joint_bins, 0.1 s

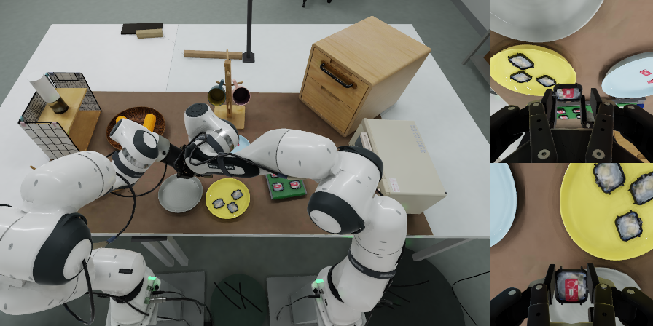R joints 48 19 2 -101 0 118 142, 390 110 110, -1 -1 -100, -100 -2 1, 37. L joints -6 -17 -12 -150 -59 129 -66, 393 153 121, 2 -65 -76, 100 2 0, 48. Camera -156 -12 1037, 53 -2 -85, -1 -100 2

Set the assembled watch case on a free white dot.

125 124 127 122 128 129 117 1 129 127 129 128 129 127 128 141
